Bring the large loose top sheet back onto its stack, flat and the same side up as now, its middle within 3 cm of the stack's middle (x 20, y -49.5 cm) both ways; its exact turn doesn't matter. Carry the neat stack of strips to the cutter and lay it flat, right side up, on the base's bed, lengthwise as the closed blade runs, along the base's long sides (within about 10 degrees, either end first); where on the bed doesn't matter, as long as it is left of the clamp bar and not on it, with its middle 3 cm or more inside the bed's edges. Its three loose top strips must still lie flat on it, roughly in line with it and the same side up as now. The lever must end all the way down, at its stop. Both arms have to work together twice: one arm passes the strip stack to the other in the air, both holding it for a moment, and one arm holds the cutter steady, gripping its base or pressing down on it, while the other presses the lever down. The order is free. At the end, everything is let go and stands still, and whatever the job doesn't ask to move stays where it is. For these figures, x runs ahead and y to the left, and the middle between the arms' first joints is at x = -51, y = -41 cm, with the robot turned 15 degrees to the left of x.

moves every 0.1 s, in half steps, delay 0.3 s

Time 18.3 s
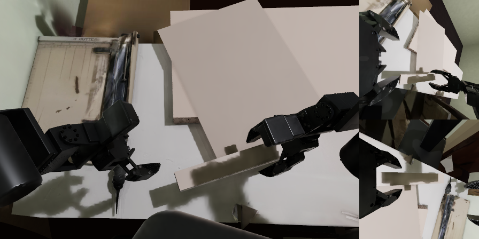C570 R541684295460591487469501595045e623616241 L487671300558576527542500409083e391624235

R435498525 L546514498500512500500
R460498516 L530510498500508500500
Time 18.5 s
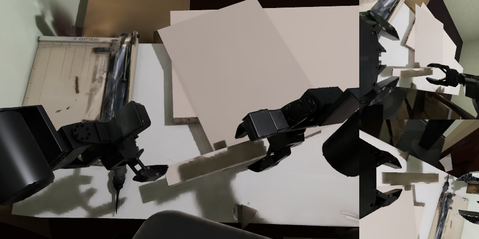C570 R535684298460591487469500595045e618619245 L492672299560577524537500407083e393625239

R470498514 L526516500
R468500517 L529524504500504500500
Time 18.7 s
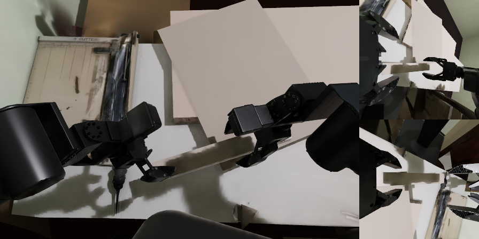C570 R530684300460591487469500595045e615620248 L496673299561576522534500406083e394625241

R469498510 L524520501
R485500506 L518518501
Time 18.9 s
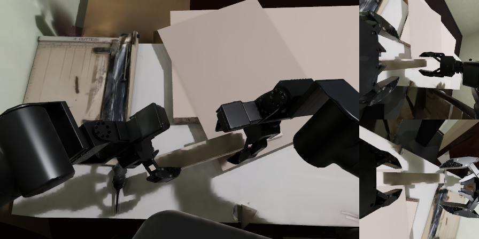C570 R526684302460591487469500595045e611622251 L499674299561576521532500405083e396627243

R491500507 L517520506
R489498506 L519520503
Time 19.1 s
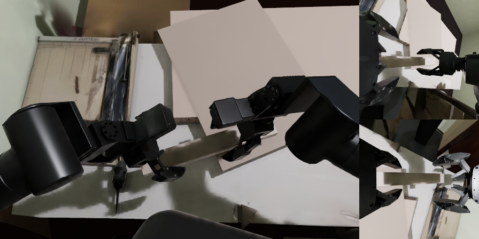C570 R522684303460591487469500595045e609623254 L502677299561576520530500405083e398628245

R492498503 L510514503
R496498503 L508510503
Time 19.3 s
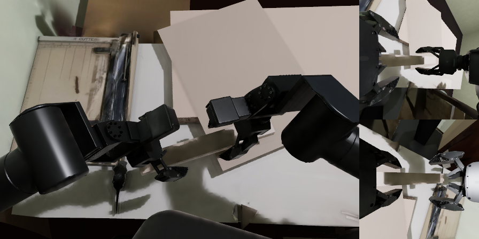C570 R521684304460591487469500595045e608623254 L503678300561576520530500405083e399629245

R496498501 L509510505
L510508503
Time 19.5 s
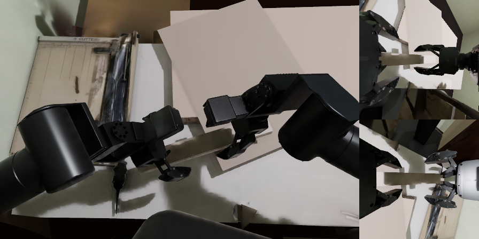C570 R520684304460591487469500595045e607623255 L504680300562576519530500405083e400630246

R498498500 L508508503
R498498502 L506508503
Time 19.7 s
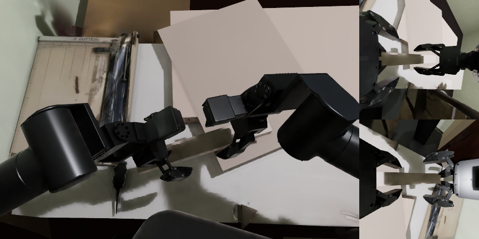C570 R520684304460591487469500595045e607623255 L505681301561576519530500405083e401630246

R496498503 L506508503
L506508503
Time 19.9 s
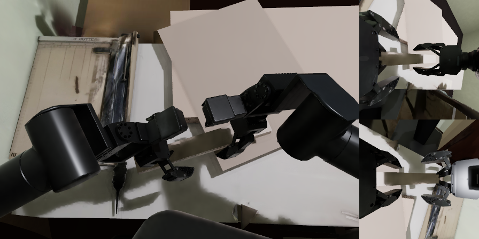C570 R520684304460591487469500595045e606623256 L506682301562576519530500405083e402631246

L504504501
hold
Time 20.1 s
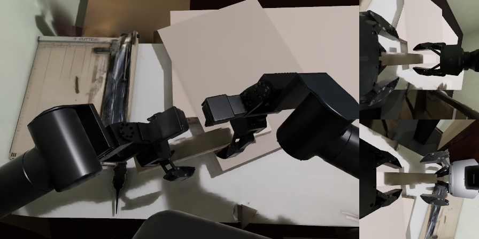C570 R520684304460591487469500595045e606623256 L507683301561576519530500405083e402631247

hold
hold
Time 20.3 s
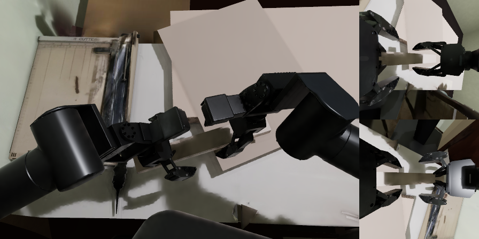C570 R519684304460591487469500595045e606623256 L507683301562576519530500405083e402631247

L502504500500500500460
L502506500500500500460
L500506500500500500460
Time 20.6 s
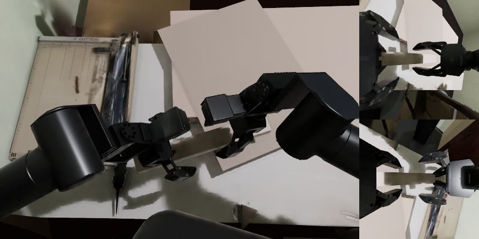C570 R519684305460591487469500595045e606623256 L507683301561576519530500405083e403631247

L500504500500500500464
L498502498500500500481
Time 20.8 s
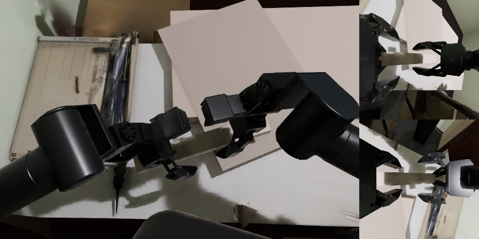C570 R519684305460591487469500595045e606623256 L507683301561576519530500405073e403631247

L498502500500498500486
L498502500500498500486
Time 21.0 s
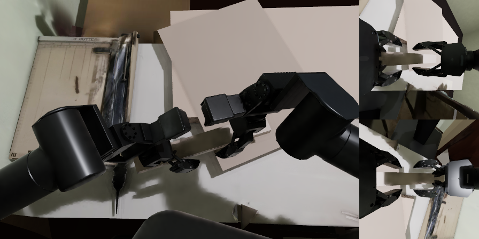C570 R519684305460591487469500595045e606623256 L508684301562576520530500405047e403631247

L498502500500500500486
hold
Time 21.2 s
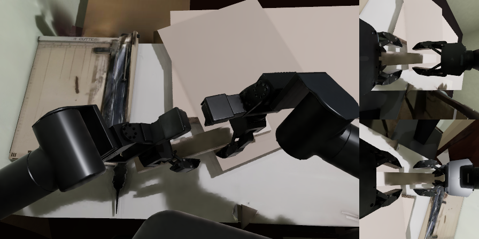C570 R519684305460591488469500595045e606623256 L508684301562576520530500405045e403632247

hold
hold
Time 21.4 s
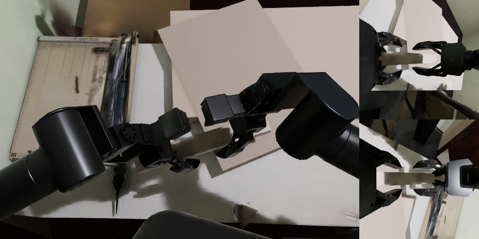C570 R519684305460591487469500595045e606623256 L508684301562576520530500405045e403632246

hold
R500500498500500500522
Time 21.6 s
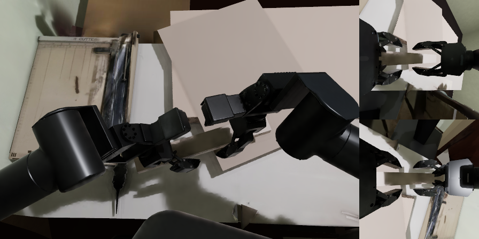C570 R519684305460591487469500595045e606623256 L508684301562576520530500405045e403632246

R500500500500500500522
R500500500500500500518
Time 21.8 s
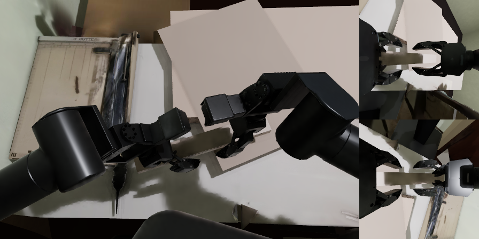C570 R519684305460591487469500595045e606623256 L508684301562576520530500405045e403632246

R502502502500502500508 L504498497
L504498497
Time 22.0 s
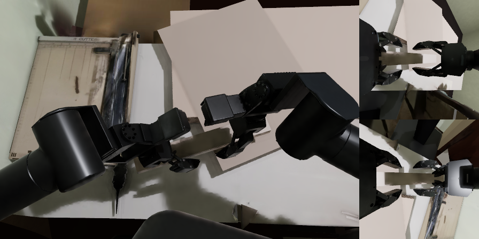C570 R519684304460591487469500595052e606623256 L507684301562576520530500405045e402631246

L504498497
hold
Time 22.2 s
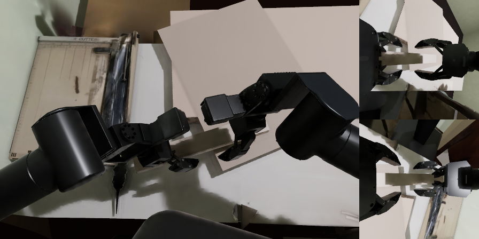C570 R519684304460591487469500595065e606623256 L507684301561576520530500405045e402631246

hold
hold
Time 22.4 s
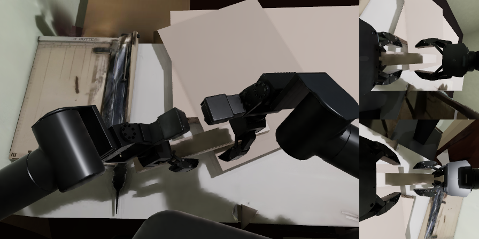C570 R519684304460591487470500595065e606623256 L507684301562576520530500405045e402631246

hold
R508484503
R515468504
R519450509 L491500505500496500490
R521444509 L481500509500492500490
R529458504508500501500 L464500517500486502490
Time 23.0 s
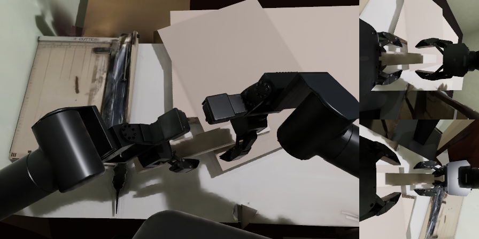C570 R520683304460591487470500595065e607623256 L507684301562576520530500405045e402631246

R534474495516500500500 L452500521500484502490
R537484487520500501500 L439502525498480500490
